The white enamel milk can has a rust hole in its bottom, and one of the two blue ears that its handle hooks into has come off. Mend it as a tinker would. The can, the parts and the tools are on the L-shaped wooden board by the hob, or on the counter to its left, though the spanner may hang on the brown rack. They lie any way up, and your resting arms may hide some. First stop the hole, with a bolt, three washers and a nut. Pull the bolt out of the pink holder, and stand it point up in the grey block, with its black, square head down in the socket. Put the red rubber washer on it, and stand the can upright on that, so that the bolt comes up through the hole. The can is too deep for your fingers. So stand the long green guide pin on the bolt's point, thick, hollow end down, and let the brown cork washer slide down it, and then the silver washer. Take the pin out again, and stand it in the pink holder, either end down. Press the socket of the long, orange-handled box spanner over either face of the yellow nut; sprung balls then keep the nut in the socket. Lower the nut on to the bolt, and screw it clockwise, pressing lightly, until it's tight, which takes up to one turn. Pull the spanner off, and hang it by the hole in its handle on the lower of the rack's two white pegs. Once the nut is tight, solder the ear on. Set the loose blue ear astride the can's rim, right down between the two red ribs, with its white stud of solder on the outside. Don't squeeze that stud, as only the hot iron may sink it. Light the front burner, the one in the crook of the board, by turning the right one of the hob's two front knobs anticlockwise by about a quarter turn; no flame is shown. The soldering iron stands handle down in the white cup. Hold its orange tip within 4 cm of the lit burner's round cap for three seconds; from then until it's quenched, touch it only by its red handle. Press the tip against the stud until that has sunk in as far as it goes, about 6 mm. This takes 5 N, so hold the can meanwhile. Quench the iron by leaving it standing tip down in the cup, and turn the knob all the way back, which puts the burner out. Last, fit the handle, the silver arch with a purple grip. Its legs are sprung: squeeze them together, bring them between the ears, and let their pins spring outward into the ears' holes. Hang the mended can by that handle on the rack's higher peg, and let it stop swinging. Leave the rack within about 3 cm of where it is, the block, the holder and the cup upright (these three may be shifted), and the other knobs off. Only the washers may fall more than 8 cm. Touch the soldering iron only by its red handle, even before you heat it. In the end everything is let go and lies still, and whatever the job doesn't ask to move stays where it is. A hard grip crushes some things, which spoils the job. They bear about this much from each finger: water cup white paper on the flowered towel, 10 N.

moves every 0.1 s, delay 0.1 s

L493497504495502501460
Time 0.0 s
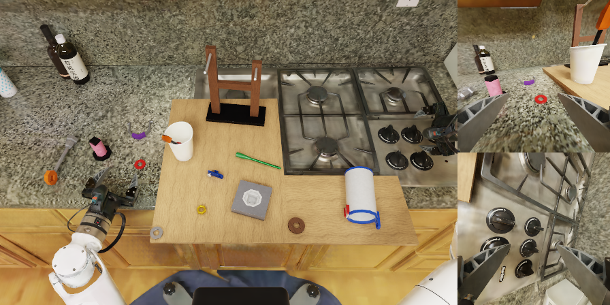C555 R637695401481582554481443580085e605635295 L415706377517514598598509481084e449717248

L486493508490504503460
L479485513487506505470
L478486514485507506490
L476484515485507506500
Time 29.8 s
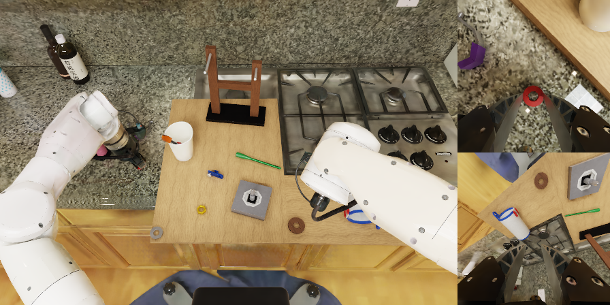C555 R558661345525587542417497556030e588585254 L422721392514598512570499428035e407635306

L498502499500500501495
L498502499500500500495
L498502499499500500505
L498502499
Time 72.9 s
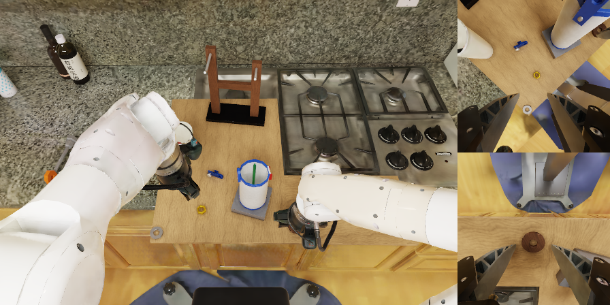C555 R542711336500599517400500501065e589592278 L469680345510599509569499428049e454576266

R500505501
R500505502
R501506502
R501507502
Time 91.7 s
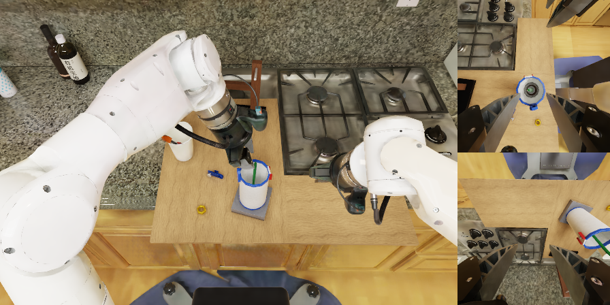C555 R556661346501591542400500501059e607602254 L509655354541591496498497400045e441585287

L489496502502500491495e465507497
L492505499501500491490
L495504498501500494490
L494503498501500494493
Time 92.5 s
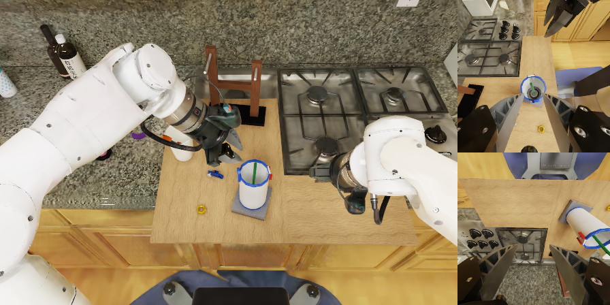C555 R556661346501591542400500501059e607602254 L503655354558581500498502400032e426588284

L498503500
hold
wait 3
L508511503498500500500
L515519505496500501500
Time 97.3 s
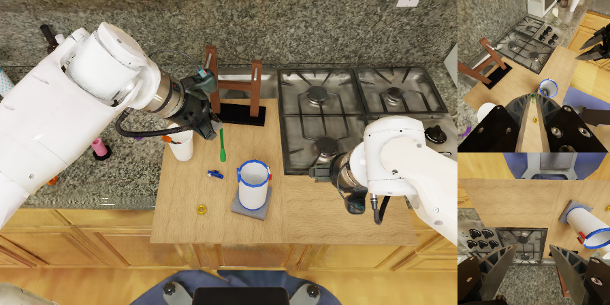C555 R556661346501591542400500501059e607602254 L489637363550581530553499415006e422584269

L475503506500493501494e500497489
L475503507501493500494e502496489
L468504508501492501494
L461505510501490501494
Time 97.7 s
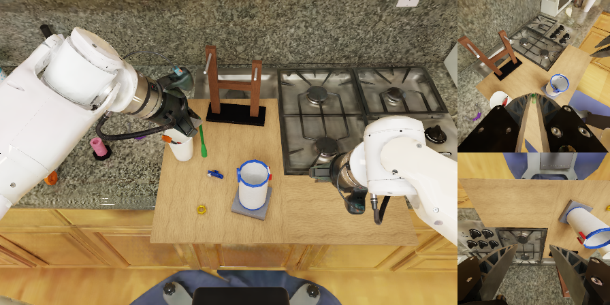C555 R556661346501591542400500501059e607602254 L478638366545581536562501421006e419584265

L474504507500493500494
L475504506500493500494
L468505508501491500494e503497490
L463506510501490500494e503497489
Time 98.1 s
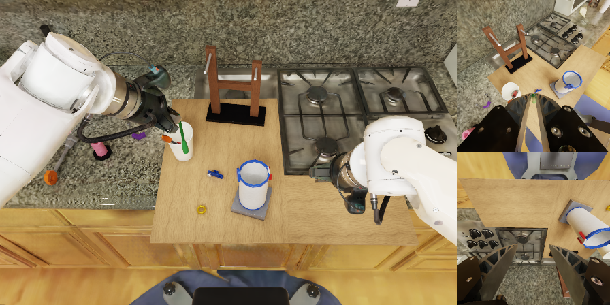C555 R556661346501591542400500501059e607602254 L466639369541581542570501429006e417585262

L473506506500493501494
L475507507501494500494
L469507509502492500494
L463510510501490500494e498500495
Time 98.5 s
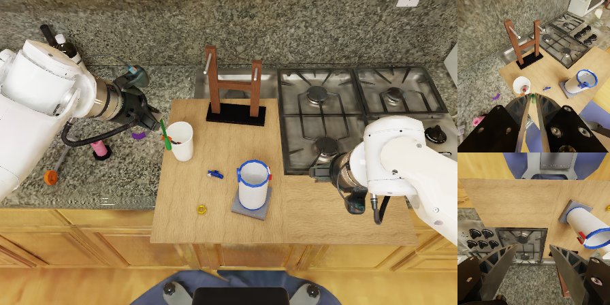C555 R556661346501591542400500501059e607602254 L454641373536580548578503437006e417585259

L476507506501493499494e504497496
L475510507501493500494
L470512509502492500494
L465515511502491499494
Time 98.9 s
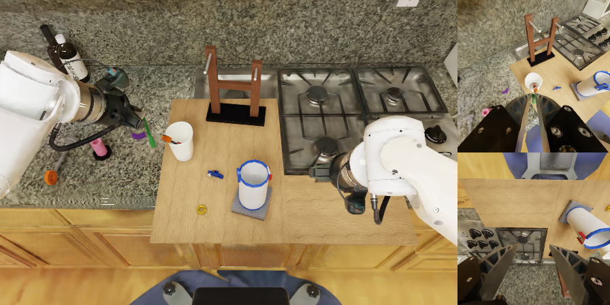C555 R556661346501591542400500501059e607602254 L443644377530579554584504446006e416585258

L477511506501494499494
L478512506501494499494
L473514510502492498494
L467518511502490498494
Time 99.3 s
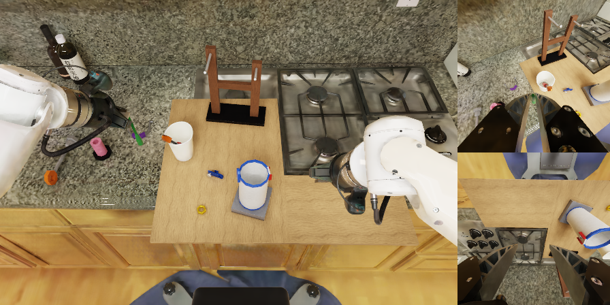C555 R556661346501591542400500501059e607602254 L433648381526576559589504455006e413587258

L478514506501494499494
L479515506501495499494
L473517510502493499494
L467522510502491498494
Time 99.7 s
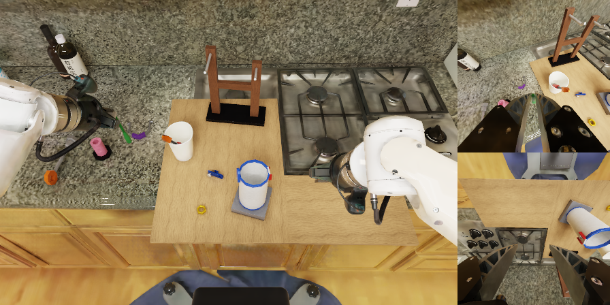C555 R556661346501591542400500501059e607602254 L422653384521574564593504465006e410590258

L479516506501494498494
L479516506501494498494
L473517510502492499494
L467522510502490498494
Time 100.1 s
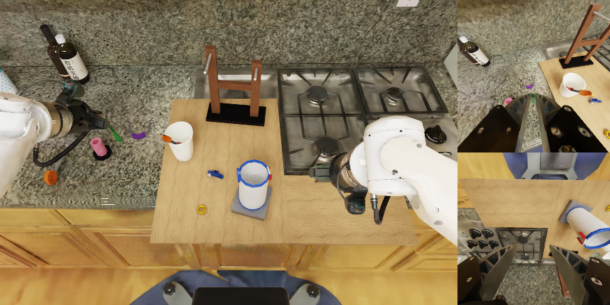C555 R556661346501591542400500501059e607602254 L412658388516571568597503474006e407592260

L478514506501494499494
L477515506501494499494
L472515510502492499494
L470520509502492498494
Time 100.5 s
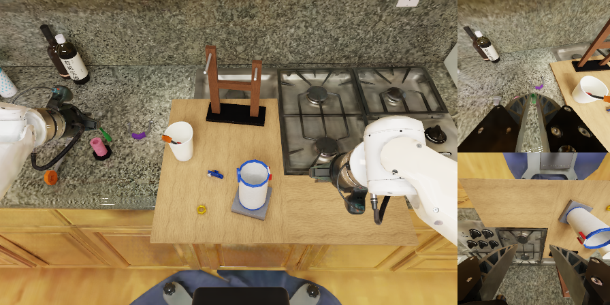C555 R556661346501591542400500501059e607602254 L402664392510569572599502485006e404595262

L478515507502494499494e489512504
L481513505501495499494e490511503
L486509505501496499494
L487508505501496499494
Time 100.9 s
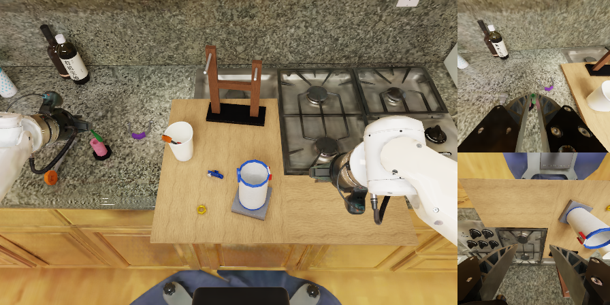C555 R556661346501591542400500501059e607602254 L394668395505567574600501492006e400599264

L490507504501497499494
L491506503
L492505502500498500494
L493505502500498500494
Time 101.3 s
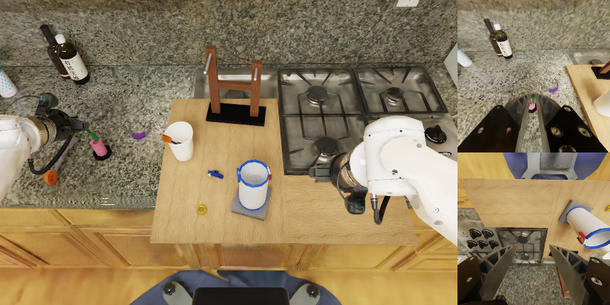C555 R556661346501591542400500501059e607602254 L391670396503566575600500495006e399601265

L493505503501498500494
L493505503501498500494
L495505501
L497503501
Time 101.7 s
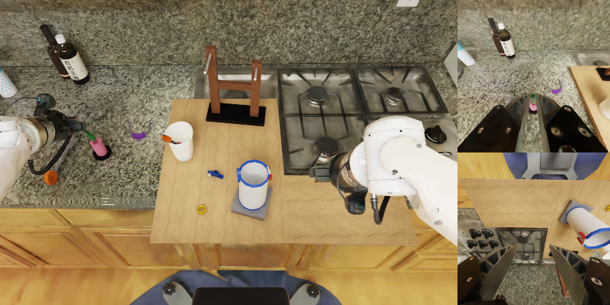C555 R556661346501591542400500501059e607602254 L389671397502566575600500498006e399601266

L499502500
hold
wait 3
L500504500
L499507501
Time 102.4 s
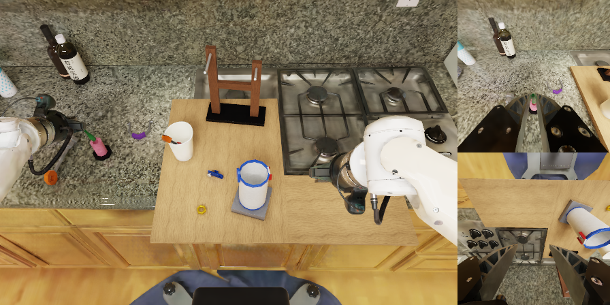C555 R556661346501591542400500501059e607602254 L388671397502565576600500498006e399602266

L500508501
L500507501500499499494
L501505500
L501505498
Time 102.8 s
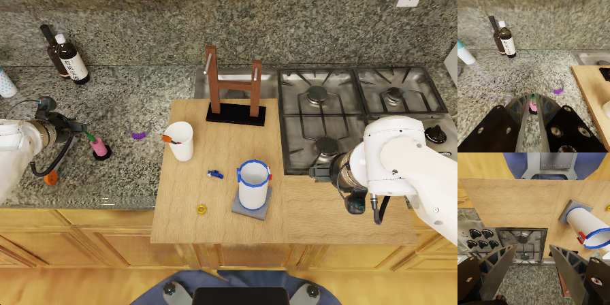C555 R556661346501591542400500501059e607602254 L388674397501565576600499499006e398602266

L501504497
L499503497
L500504502497500500494
L500505507493500500494
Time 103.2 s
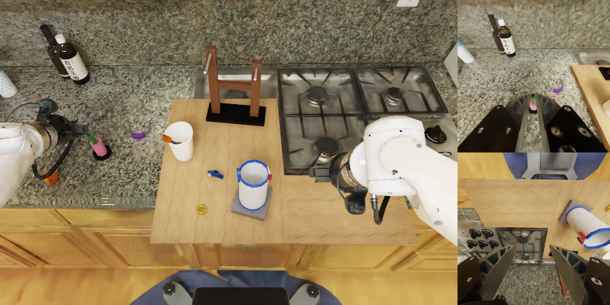C555 R556661346501591542400500501059e607602254 L388676397502566575600499499006e399602268

L500503510492501501494
L500502509494501501494
L500501508495500500494
L500502507495500500494
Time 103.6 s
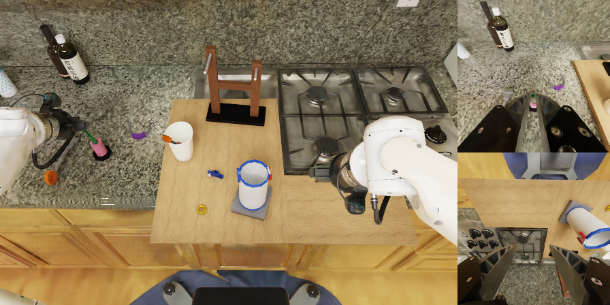C555 R556661346501591542400500501059e607602254 L388677400502574568600499498006e402602275

L500501508495500501494
L500502508495500500494
L500501506497500500494
L500500503
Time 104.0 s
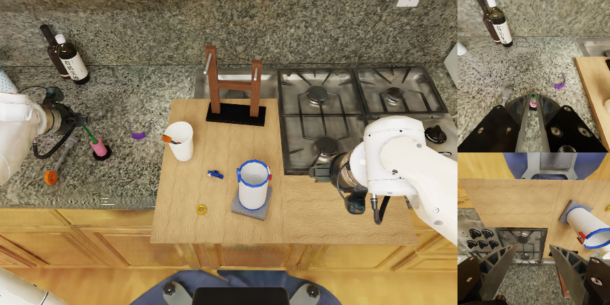C555 R556661346501591542400500501059e607602254 L388678402502578563600499498006e405602281

hold
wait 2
L500507504496500500494
L500513507494500500494
L500510506496500501494
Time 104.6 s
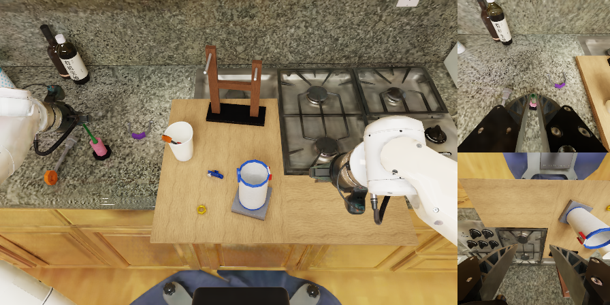C555 R556661346501591542400500501059e607602254 L388680404502580559600499498006e406602284

L500510502
L500510501499500500494
L500512500
L500507500
